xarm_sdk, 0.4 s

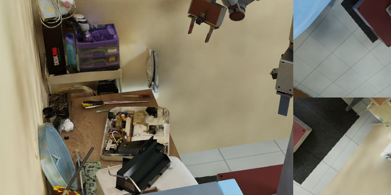R 396 -414 310, 27 4 -96, 62 -77 14, 84. L 424 415 522, -4 -2 -100, -68 -73 5, 84. Base. Camera 965 1247 1158, -16 -81 -56, -98 20 0
right.set_servo_cartesian([396.1, -413.8, 310.0, 171.7, -13.3, 41.0])
right.set_gripper_position(850)
left.set_servo_cartesian([424.1, 414.9, 521.9, 177.4, 1.0, -42.9])
left.set_gripper_position(850)
base.move(0.0, 0.0, 0.0)

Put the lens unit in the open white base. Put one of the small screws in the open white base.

left.set_servo_cartesian([424.4, 415.0, 521.9, 177.4, 0.9, -43.0])
base.move(20.3, -5.2, 0.0)
